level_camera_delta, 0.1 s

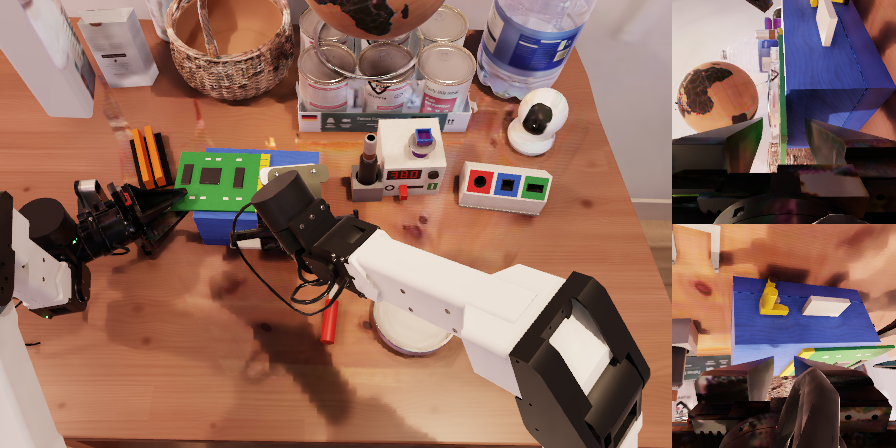R -67 667 391, -29 70 66, -95 -16 -25, 19. L -222 688 427, 86 3 50, -3 100 -1, 37. Camera 778, 1 87 49, 100 -1 0

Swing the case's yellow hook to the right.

R511495471497541522505 L502500502499499499463
